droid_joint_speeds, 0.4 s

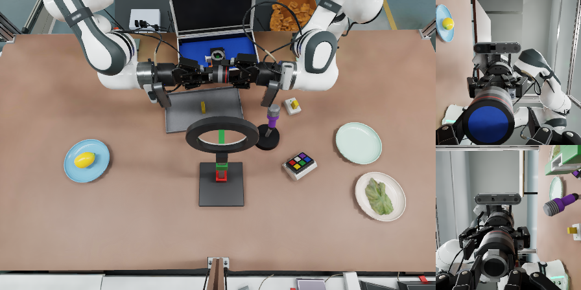R joints 27 1 9 -139 119 111 -55, 369 -17 357, -1 100 0, -1 0 -100, 36. L joints -63 1 28 -138 -113 107 52, 365 26 367, -9 -100 3, -1 3 100, 77. Camera 820 19 943, -33 -1 -94, 0 100 -1

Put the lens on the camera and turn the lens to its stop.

[0.00, 0.00, 0.00, 0.00, 0.00, 0.00, 0.00, 1.00, 0.01, 0.01, -0.01, 0.01, 0.02, 0.00, -0.01, 0.14]
